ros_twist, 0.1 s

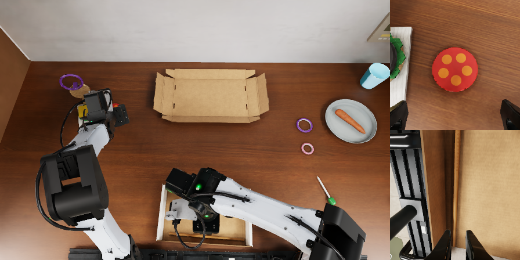R 103 36 112, -25 1 -97, 97 -4 -25, 14. L 479 378 58, 62 18 -76, 28 -96 0, 77. Camera 42 55 868, 42 2 -91, 2 -100 -1

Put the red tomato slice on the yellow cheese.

right_twist: {linear: {x: 0.000, y: 0.000, z: 0.000}, angular: {x: 0.00, y: 0.00, z: 0.00}}
right_gripper: {position: 0.013}
left_twist: {linear: {x: 0.073, y: 0.026, z: -0.057}, angular: {x: 0.00, y: 0.00, z: 0.00}}
left_gripper: {position: 0.077}
